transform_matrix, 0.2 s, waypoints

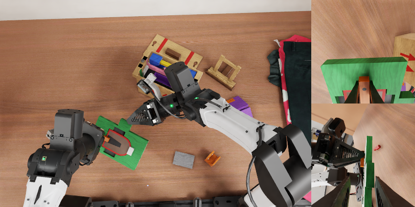R 251 89 182, -20 92 -33, 47 -21 -86, 32. L 213 189 146, 43 -23 -87, 75 -44 49, 12. Camera 24 31 896, 36 -1 -93, -4 -100 0
right matrix: 0.858 0.472 -0.204 0.251 0.333 -0.206 0.920 0.089 0.392 -0.857 -0.333 0.182; gripper: 0.032
left matrix: 0.497 0.751 0.434 0.213 0.867 -0.442 -0.229 0.189 0.020 0.491 -0.871 0.146; gripper: 0.012

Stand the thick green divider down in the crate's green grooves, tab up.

right matrix: 0.878 0.432 -0.204 0.250 0.328 -0.235 0.915 0.099 0.348 -0.871 -0.348 0.166
left matrix: 0.497 0.751 0.435 0.213 0.868 -0.441 -0.229 0.189 0.020 0.491 -0.871 0.146; gripper: 0.000
